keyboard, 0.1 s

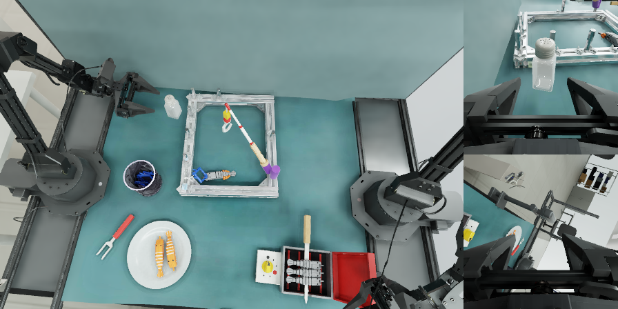R 219 552 -125, -78 45 -43, -26 -87 -42, 68. L -260 733 478, 96 24 -11, -11 -2 -99, 66. Camera 802, 1 93 36, 100 -1 0

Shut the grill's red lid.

R> d15 f3 i3
